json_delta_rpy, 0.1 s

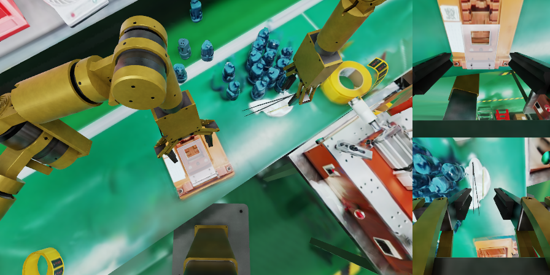R 494 -226 126, 0 0 -100, -95 -32 0, 39. L 322 49 127, -23 -11 -97, 43 -90 0, 90. Camera 201 -3 766, 25 2 -97, 1 -100 -2

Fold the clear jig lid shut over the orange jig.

{"done": true}
